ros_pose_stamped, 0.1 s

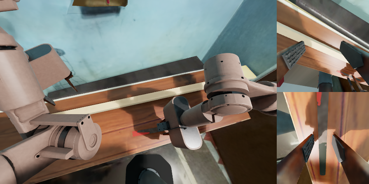R 317 4 28, 9 9 -99, 98 15 10, 41. L 423 410 139, 0 -2 -100, 65 -76 1, 82. Camera 214 134 524, 50 -3 -87, -2 -100 2
right_pose: {position: {x: 0.3167, y: 0.0040, z: 0.0282}, orientation: {x: 0.648, y: 0.759, z: 0.065, w: 0.004}}
right_gripper: {position: 0.0412}
left_pose: {position: {x: 0.4228, y: 0.4102, z: 0.1388}, orientation: {x: 0.937, y: 0.349, z: -0.004, w: 0.007}}
left_gripper: {position: 0.0819}

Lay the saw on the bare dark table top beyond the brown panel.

right_pose: {position: {x: 0.3168, y: 0.0041, z: 0.0254}, orientation: {x: 0.648, y: 0.759, z: 0.063, w: 0.004}}
right_gripper: {position: 0.0404}
left_pose: {position: {x: 0.4230, y: 0.4103, z: 0.1388}, orientation: {x: 0.937, y: 0.349, z: -0.004, w: 0.007}}
left_gripper: {position: 0.0808}
